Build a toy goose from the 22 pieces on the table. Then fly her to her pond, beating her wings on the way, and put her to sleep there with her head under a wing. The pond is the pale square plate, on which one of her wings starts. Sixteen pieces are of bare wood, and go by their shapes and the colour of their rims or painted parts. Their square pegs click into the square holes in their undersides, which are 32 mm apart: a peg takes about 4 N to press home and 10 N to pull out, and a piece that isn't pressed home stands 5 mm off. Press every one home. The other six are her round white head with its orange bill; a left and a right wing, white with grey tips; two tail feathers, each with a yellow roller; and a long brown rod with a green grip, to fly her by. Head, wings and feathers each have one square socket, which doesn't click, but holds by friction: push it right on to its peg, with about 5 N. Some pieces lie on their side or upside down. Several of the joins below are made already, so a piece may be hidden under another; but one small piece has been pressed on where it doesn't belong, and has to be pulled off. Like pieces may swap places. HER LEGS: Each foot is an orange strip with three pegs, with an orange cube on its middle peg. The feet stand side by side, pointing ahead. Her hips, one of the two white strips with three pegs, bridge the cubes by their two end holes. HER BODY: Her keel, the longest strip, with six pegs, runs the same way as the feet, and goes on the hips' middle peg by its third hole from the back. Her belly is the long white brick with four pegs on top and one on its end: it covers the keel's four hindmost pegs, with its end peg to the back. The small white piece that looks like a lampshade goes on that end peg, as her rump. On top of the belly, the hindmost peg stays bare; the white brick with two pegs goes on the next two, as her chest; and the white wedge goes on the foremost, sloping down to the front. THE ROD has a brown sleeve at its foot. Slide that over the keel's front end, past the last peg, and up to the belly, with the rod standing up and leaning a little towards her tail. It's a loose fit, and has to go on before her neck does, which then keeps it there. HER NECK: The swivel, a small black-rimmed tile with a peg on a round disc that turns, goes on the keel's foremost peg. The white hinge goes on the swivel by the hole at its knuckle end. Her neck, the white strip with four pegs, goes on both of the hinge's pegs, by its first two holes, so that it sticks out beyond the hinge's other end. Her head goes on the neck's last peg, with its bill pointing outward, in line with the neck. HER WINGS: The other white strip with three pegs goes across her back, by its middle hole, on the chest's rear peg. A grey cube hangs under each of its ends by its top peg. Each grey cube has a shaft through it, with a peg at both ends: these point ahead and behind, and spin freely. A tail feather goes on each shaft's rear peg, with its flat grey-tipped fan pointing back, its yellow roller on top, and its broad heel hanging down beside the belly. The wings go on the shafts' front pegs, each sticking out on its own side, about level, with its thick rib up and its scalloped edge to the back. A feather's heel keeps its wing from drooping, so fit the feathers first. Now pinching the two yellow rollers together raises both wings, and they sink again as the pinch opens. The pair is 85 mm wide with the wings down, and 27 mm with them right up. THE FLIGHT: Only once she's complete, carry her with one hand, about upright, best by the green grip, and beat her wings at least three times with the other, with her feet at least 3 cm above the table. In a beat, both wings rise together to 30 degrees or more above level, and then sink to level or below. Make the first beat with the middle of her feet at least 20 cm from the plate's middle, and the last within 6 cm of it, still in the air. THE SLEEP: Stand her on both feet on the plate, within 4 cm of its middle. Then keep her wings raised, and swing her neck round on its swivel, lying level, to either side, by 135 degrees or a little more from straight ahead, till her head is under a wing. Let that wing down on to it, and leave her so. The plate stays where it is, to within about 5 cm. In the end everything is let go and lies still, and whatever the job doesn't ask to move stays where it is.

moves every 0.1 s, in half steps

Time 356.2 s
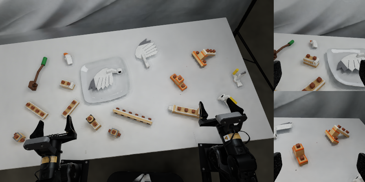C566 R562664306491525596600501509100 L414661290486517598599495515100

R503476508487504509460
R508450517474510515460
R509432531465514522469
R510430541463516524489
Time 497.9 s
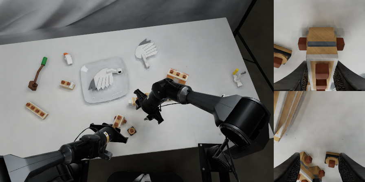C566 R495690306466593487560511421050 L466698288519587545408500538031

L485516494495496506490
L485514492495496506490
L483516492495496508490
L483516492495496508490
L483514494495496508490
L485514494495496506490
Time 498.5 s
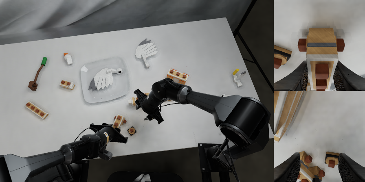C566 R495690306466593487560511421050 L466699288519587545408500538031

L485512494495496506490
L485512494495496506490
L485514494495496506490
L487514495495496506490
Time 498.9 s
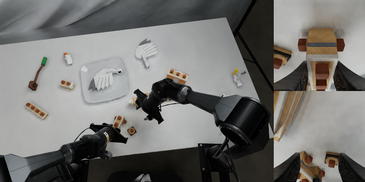C566 R495690306466593487560511421050 L466699288519587545408500539031

L487514493496496504490
R497468524511498507500 L494486501500498502490
R495438550523496514500 L501462508502500500490
R517438564529494513500 L511450513502496500490
R541454569527494507500 L526436523504492496490
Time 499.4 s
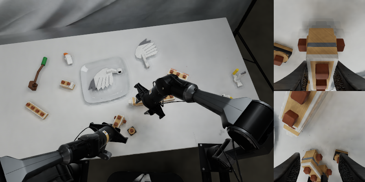C566 R496683312461592496561522424050 L467696289518588544408499539031

R557474564524492501500 L533434526505490494490
R568484558523492496500 L541434533505488492490
R575488552523492494500 L546436537505486492490
R575490548521492492500 L548438541505484492490
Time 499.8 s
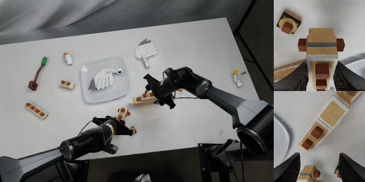C566 R506678321462592506564531430050 L473686294518586548406501533031

R578492545521492492500 L550442542503482494490
R582492541521490490500 L550444540503480492490
R581492537521490488500 L550444538503480492490
R583492533519490488500 L550444538501478492490
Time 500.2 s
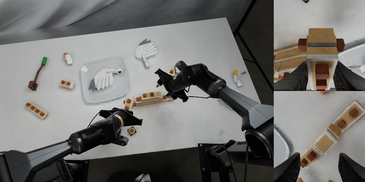C566 R519676328466593515569536437050 L482678301516584552403504525031

R585492529520490486500 L552444540501476494490
R586492525520492486500 L552446538501476494490
R588494522518492484500 L554452536498472496490
R588494520518492484500 L555460532494468497490
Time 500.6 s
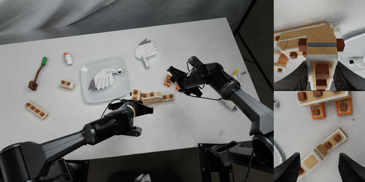C566 R532674332472593523574537444050 L491671308511584554401505512031

R581494517516492484500 L549468527494468499490
R571496512514492485500 L546480521492468503490
R559496508511492487500 L540492516489468505490
R550498505509494489500 L537496512489470505490
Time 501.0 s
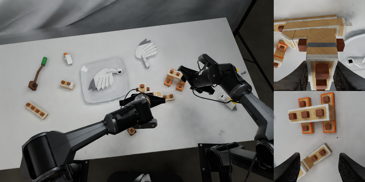C566 R543673333478593529579535449050 L499670313500586551400503495031

R532500503507496493500 L522496504492478503490
R516500502 L509496507496488502490
R508502503 L503496510498492500490
R506502503 L500498514
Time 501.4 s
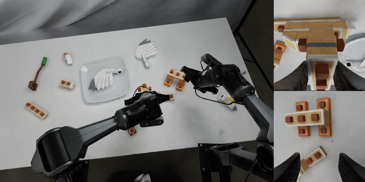C566 R545673333479593530580534451050 L501672314495587549401500490031

R504502502 L500496516
R504502504 L498496518
R504500504 L500494518
R502498504 L502494518498496498490
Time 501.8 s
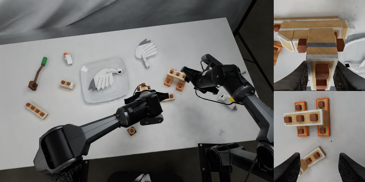C566 R546673333479593530581534451050 L501674316493587548401499487031

R502500504 L502492514
L503490510
L504488504
L504486502
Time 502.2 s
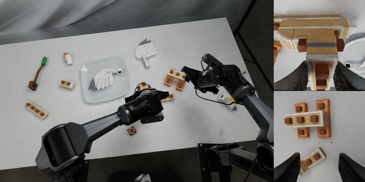C566 R546673333479593531580534451050 L501674318493587548401499487031

L504486502
L504486502
L502488502
L498492502
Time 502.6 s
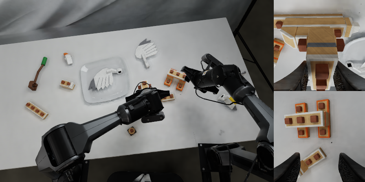C566 R546673333479593531580534451050 L502673318494587548401501487031

L496494500
L496496500
L498496500
L500496500
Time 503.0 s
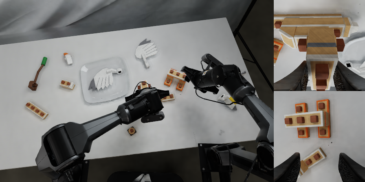C566 R546673333479593531580534451050 L501673318494588548401500486031

L500496500
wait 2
L498506502
L498514504502498502490
L496518504
L496522504
L494528503502498504490
L496526504
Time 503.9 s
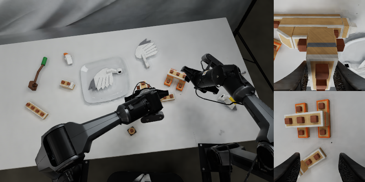C566 R546673333479593531580534451050 L500674318493588548401500484031

L497528506
L500528504
L500528504
L500526504
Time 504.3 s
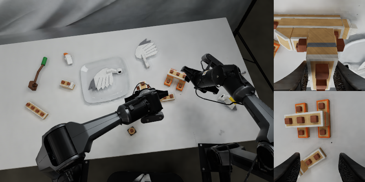C566 R546673333479593531580534451050 L500675318492587548401500484031

L500524504
L500522504
L498520504
L498520504
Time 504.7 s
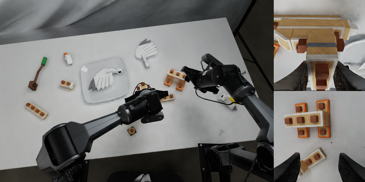C566 R546673333479593531580534451050 L500676319492587548401500484031

L498520504
L500516502
L500510502
hold
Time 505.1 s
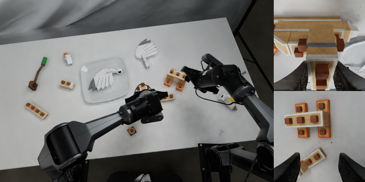C566 R546673333479593531580534451050 L500678319491587548401499485031

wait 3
L502496498500500498490
L506492499498500496490
L506488499
L504484498
L504490498
L504494498500500498490
L504496498
L504496498
L504498498
L504498498
L504498498
L504498498
L504498498
L502498498
hold
L504498496
L509498495
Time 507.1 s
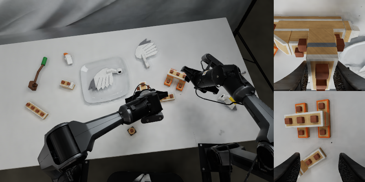C566 R546673333479593531580534451050 L500678319492587548401500484031

L507498495
L506498497
L504500498
L502502500
L502504498
L502504498
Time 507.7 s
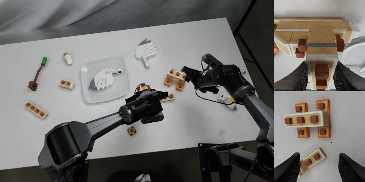C566 R546673333479593531580534451050 L501678319492587548401500484031

L502512498
L502518498
L500520498
L500520498
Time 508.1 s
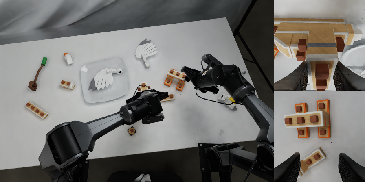C566 R546673333479593531580534451050 L501680319493587548401501484031

L500520498
L500516496
L500512498
L498510498
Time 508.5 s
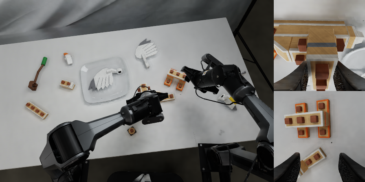C566 R546673333479593531580534451050 L501682319493587548401501484031

L498508500
L498508500
L498506500
L498504500
L498504500
L498504500
hold
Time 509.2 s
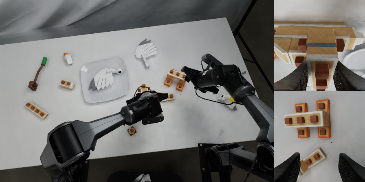C566 R546673333479593531580534451050 L501683319493587548401500484031

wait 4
L500500496
L503498494
L502502496
L500506498
L500508498
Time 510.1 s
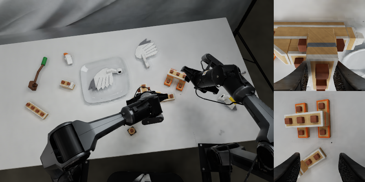C566 R546673333479593531580534451050 L501683319492587549401500484031

L500510498
L500510498
L502510498
L502508496
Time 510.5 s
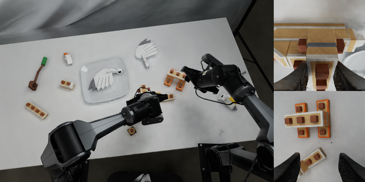C566 R546673333479593531580534451050 L501685319492587549401500484031

L500506496
L500504498
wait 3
L500504498
L500506500
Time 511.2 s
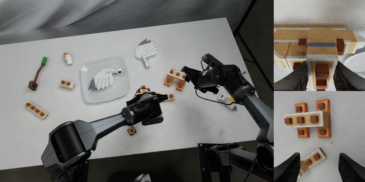C566 R546673333479593531580534451050 L501685319492587549401500484031

L498514496
L497520494498500502490
L497522492
L495524489494498503490
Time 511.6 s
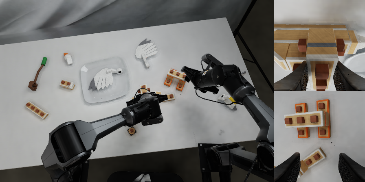C566 R546673333479593531580534451050 L501686319493587549401501484031

L493528487491498505490
L492532485491498505490
L491530487491498505490
L492532485491498505490
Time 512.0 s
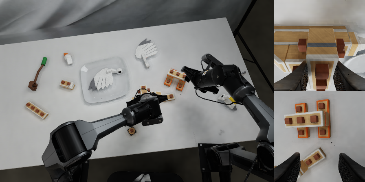C566 R546673333479593531580534451050 L501687319492587549401500484031

L488534483489496507490
L490532485491496507490
L490530485491498507490
L492530485491498505490
L492530485491498505490
L492532485491498505490
L492532485491498505490
L490532485491498505490
L490532485491498507490
R486506497489508509505 L497512494496500502490
R475510493478518518505 L504494502502500498490
R465516492469524523500 L502496502502500498522
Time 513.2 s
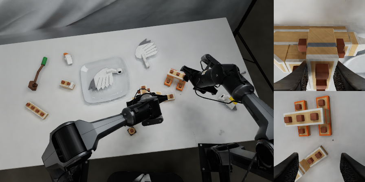C566 R544674333477593527577535446054 L501687319492587549401500484032

R459516490465526524500 L502500500500500500522
R459514490465526524500 L504474484500500500519
R459514488465526526500 L508448467
R469508491474518519500 L507450471
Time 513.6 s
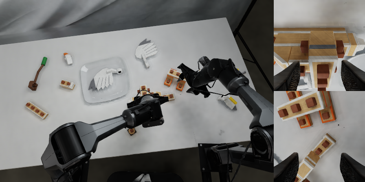C566 R539677332468593515564533430055 L502685316492587549401500485052

R469508491474518517500 L500430486501492490500
R467508490474518519500 L494418501502484482500
R473508491476516516500 L493428505502484482500
R469508491474518519500 L486434519502478478500
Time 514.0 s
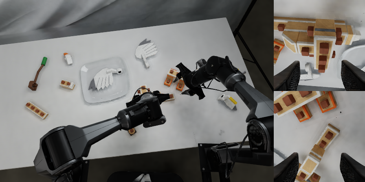C566 R536679332461592508554530421055 L502675316496586551402507480052

R465508490472520521500 L476440532503470474500
R459510488467524525500 L452464533499462476500
R457510487465524526500 L433486527494456481500
R457512487463524526500 L428510514491460487500
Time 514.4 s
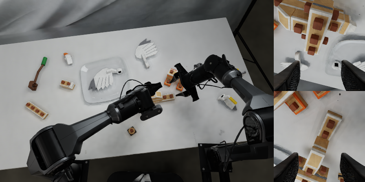C566 R531682331451587500540523411055 L494671321495587550409516462052

R457512485463524528500 L429526502488466495500
R455510487463524528500 L454518497490478495500
R455510485463524528500 L478504498494488495500
R454512483461524526500 L494494497499494494500
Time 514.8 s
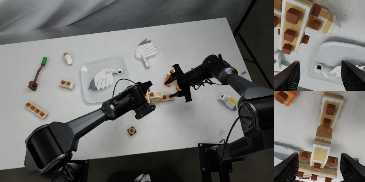C566 R525684330439579494525512404055 L487675321489589545414514452052

R456514483461524526500 L498490498501496494500
R467510484470518519500 L498490498
R471510485478510514500 L500492498
R475512485487504509500 L500494500
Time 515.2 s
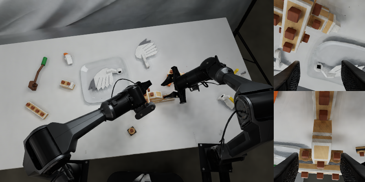C566 R521687329432573491515502401055 L487674321490589545414515451052

R477514486489502507500
R477514488491500505500
R479514490494500503500
R479514492494500503500
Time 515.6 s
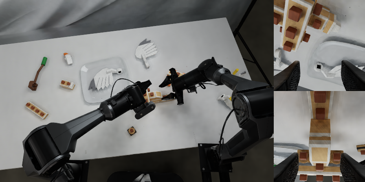C566 R519689328431571490514499401055 L487673321491589545415516450052

R479516492494500503500
R483512492494500503500
R489508493
R493504493
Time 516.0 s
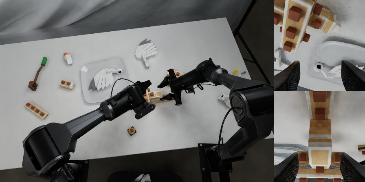C566 R517690328430571489514499401055 L487673321491589545415516450052

R493504493
R493504491
R493504491
R495502493
R496500496
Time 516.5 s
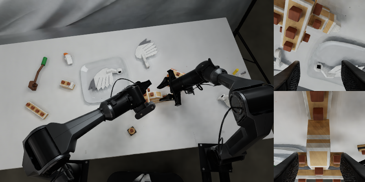C566 R517691328430570489513497401055 L487673321491589545415516450052

hold
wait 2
R486510499500498500500
R474524501500496500500
R468530501
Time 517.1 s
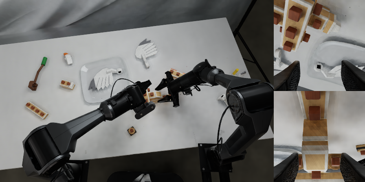C566 R514693326430570486515495401055 L487673321491589545415516450052

R471530505
R477524508
R485516508
R489514507
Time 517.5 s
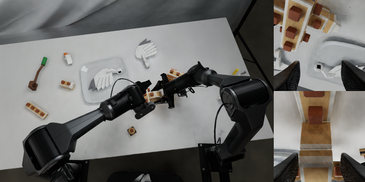C566 R510697326430570486516496401055 L487673321491589545415516450052

R491514505
R489514505
R490516503
R490516503
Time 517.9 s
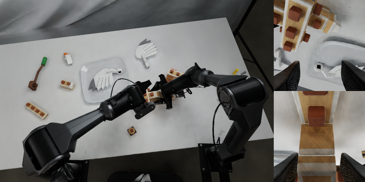C566 R508699326430570486516496401055 L487673321491589545415516450052

R492514503
R498510504
R500506504
R504504504
